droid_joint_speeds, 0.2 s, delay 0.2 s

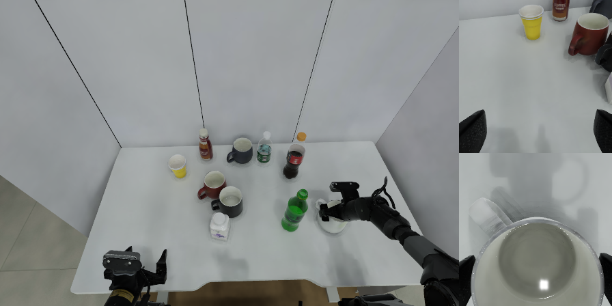R joints 4 78 -41 -1 36 3, 282 -295 69, 35 1 -94, 1 -100 -1, 98. L joints -6 6 -27 2 56 2, 128 297 189, 85 -6 -53, -10 -99 -5, 88. Camera -63 68 844, 63 0 -78, -2 -100 -2

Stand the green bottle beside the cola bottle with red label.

[0.01, -0.22, -0.12, 0.01, 0.34, 0.00, 0.00, -0.40, 0.34, 0.09, -0.09, -0.50, 0.03, 0.12]
